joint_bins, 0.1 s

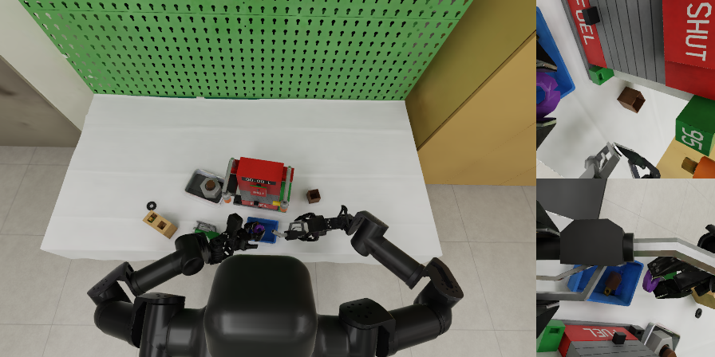R joints -33 -67 63 -113 -20 4 45, 352 -136 146, 1 72 -70, 97 17 19, 56. L joints -7 55 -47 -132 67 29 20, 342 27 150, 52 -67 -53, -63 -72 29, 43. Camera 70 -6 1249, 42 0 -91, 5 -100 2

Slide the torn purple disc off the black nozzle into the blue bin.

128 128 128 128 128 128 128 36 120 116 127 134 142 146 151 0
